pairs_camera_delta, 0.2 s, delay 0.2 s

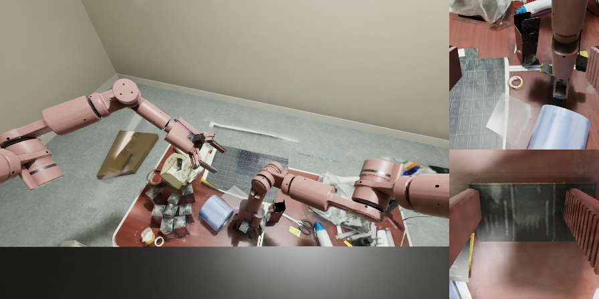R 84 337 809, -7 70 71, -87 -39 31, 55. L -15 40 647, 77 56 30, -32 75 -57, 78. Base. Camera 868, -1 -61 -79

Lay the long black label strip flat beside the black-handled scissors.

R: position x=+0 y=+2 z=+3 rotation rx=+0.1 ry=+0.0 rz=+0.0 grip=-1 | L: position x=+0 y=+0 z=+0 rotation rx=+0.0 ry=+0.1 rz=-0.1 grip=-1 | base forward=+0 left=+0 turn_left=+0.0
